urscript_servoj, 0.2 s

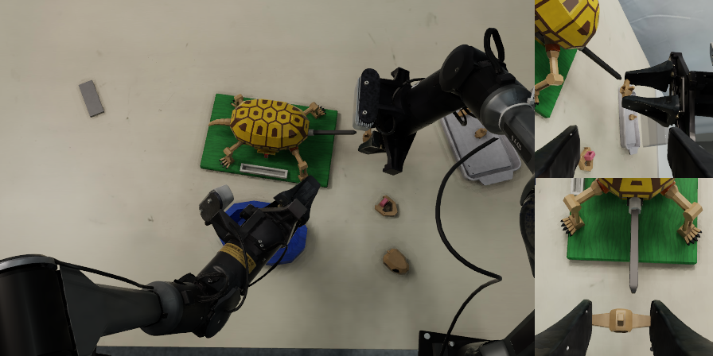R joints 8 107 -67 31 54 -93, 344 -154 94, 4 43 -90, 99 -15 -3, 41. L joints -71 104 -32 -38 -55 -60, 238 -43 135, 76 -59 -29, 4 -40 92, 59. Camera 7 -7 865, 33 1 -94, 0 -100 -1
servoj([0.1389, 1.8637, -1.1715, 0.5498, 0.9365, -1.6224]) # right
rq_move(151) # right
servoj([-1.2342, 1.8173, -0.5607, -0.6632, -0.9620, -1.0409]) # left
rq_move(104) # left

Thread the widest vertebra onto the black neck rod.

servoj([0.1438, 1.8646, -1.1942, 0.5482, 0.9258, -1.6110]) # right
rq_move(167) # right
servoj([-1.2381, 1.8186, -0.5612, -0.6703, -0.9604, -1.0349]) # left
rq_move(102) # left
